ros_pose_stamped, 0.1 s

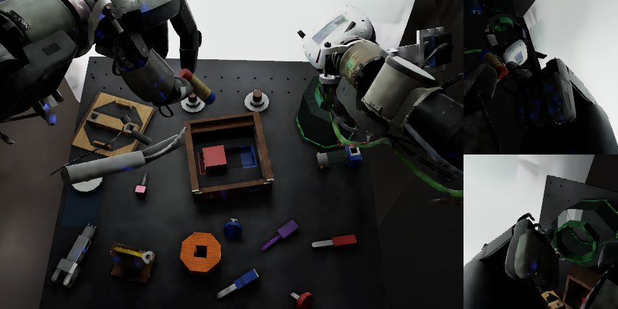R 588 -193 98, -6 20 -98, -97 -24 1, 70, tips 37 118 69, 41 24 77, 23 74 2, 36 73 -13, 47 71 -29. L 479 28 278, -16 -75 -64, 99 -13 -10, 14, tips 35 -90 74, 32 -48 77, 25 -73 17, 41 -70 5, 56 -67 -8. Camera 165 -14 701, 46 -1 -89, -2 -100 0
right_pose: {position: {x: 0.5877, y: -0.1927, z: 0.0976}, orientation: {x: -0.784, y: 0.612, z: 0.083, w: 0.061}}
right_gripper: {position: 0.0700}
right_thumb: {thumb_x: 0.0375, thumb_y: 0.1184, thumb_z: 0.0689}
right_index: {index_x: 0.0408, index_y: 0.0236, index_z: 0.0768}
right_middle: {middle_x: 0.0228, middle_y: 0.0741, middle_z: 0.0019}
right_ring: {ring_x: 0.0359, ring_y: 0.0730, ring_z: -0.0130}
right_little: {little_x: 0.0472, little_y: 0.0709, little_z: -0.0290}
left_pose: {position: {x: 0.4792, y: 0.0281, z: 0.2785}, orientation: {x: 0.665, y: 0.614, z: -0.349, w: 0.246}}
left_gripper: {position: 0.0136}
left_thumb: {thumb_x: 0.0349, thumb_y: -0.0895, thumb_z: 0.0738}
left_index: {index_x: 0.0323, index_y: -0.0476, index_z: 0.0769}
left_middle: {middle_x: 0.0255, middle_y: -0.0732, middle_z: 0.0168}
left_ring: {ring_x: 0.0407, ring_y: -0.0698, ring_z: 0.0048}
left_little: {little_x: 0.0565, little_y: -0.0667, little_z: -0.0075}

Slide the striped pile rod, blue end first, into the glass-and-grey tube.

right_pose: {position: {x: 0.5868, y: -0.1917, z: 0.0959}, orientation: {x: -0.783, y: 0.613, z: 0.087, w: 0.059}}
right_gripper: {position: 0.0677}
right_thumb: {thumb_x: 0.0376, thumb_y: 0.1180, thumb_z: 0.0689}
right_index: {index_x: 0.0409, index_y: 0.0239, index_z: 0.0768}
left_pose: {position: {x: 0.4793, y: 0.0282, z: 0.2782}, orientation: {x: 0.664, y: 0.614, z: -0.349, w: 0.245}}
left_gripper: {position: 0.0000}
left_thumb: {thumb_x: 0.0350, thumb_y: -0.0897, thumb_z: 0.0738}
left_index: {index_x: 0.0323, index_y: -0.0475, index_z: 0.0769}
